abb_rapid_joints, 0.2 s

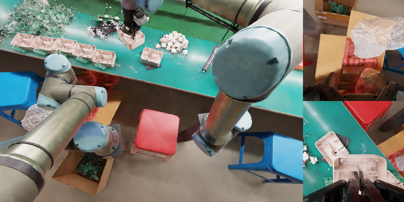R joints 118 -71 85 -105 -91 -1, 485 103 217, 0 0 -100, -50 86 0, 3. L joints 79 -111 154 -134 -78 10, 265 446 46, 5 21 -98, 34 92 21, 87. Camera -87 121 790, 34 -11 -94, -13 -99 7
T_ROB_R: MoveAbsJ [118.1,-70.8,84.9,-104.5,-90.5,-1.3], vmax, fine, tool0;
T_ROB_R: g_MoveTo 2.8;
T_ROB_L: MoveAbsJ [79.1,-111.3,154.4,-134.3,-78.5,9.9], vmax, fine, tool0;
T_ROB_L: g_MoveTo 87.3;

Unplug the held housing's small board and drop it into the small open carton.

T_ROB_R: g_MoveTo 0.0;
T_ROB_L: MoveAbsJ [77.8,-112.1,154.1,-133.9,-78.3,9.4], vmax, fine, tool0;
T_ROB_L: g_MoveTo 87.6;
